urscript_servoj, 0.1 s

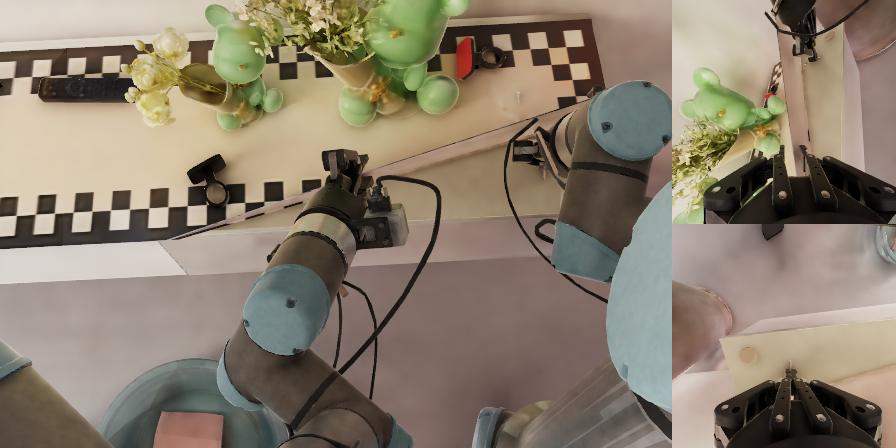R joints 54 -78 143 -172 -87 -10, 427 -441 15, 26 -13 -96, 44 90 0, 3. L joints 28 -54 121 -207 -74 -128, 491 -184 73, 59 -51 -63, -70 6 -71, 26. Camera 174 -36 890, 30 -11 -95, -38 -92 -2
servoj([0.9350, -1.3639, 2.4997, -2.9968, -1.5208, -0.1695]) # right
rq_move(247) # right
servoj([0.4805, -0.9459, 2.1174, -3.6056, -1.2846, -2.2389]) # left
rq_move(178) # left

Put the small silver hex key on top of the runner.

servoj([0.9295, -1.4105, 2.5103, -2.9636, -1.5193, -0.1749]) # right
rq_move(255) # right
rq_move(179) # left
